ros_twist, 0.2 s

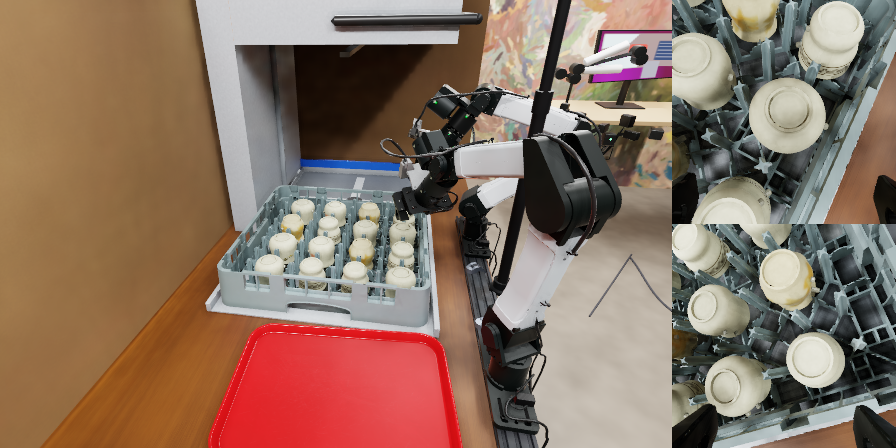R 172 -254 226, 56 7 -83, -31 -90 -29, 66. L 182 -89 183, 26 -59 -76, -88 -47 6, 85. Camera 207 764 624, 17 -85 -49, -98 -19 -2

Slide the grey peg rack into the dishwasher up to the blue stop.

right_twist: {linear: {x: -0.025, y: -0.029, z: -0.015}, angular: {x: 0.12, y: 0.46, z: -1.11}}
right_gripper: {position: 0.066}
left_twist: {linear: {x: -0.027, y: 0.066, z: -0.032}, angular: {x: -0.10, y: -0.10, z: -0.32}}
left_gripper: {position: 0.085}
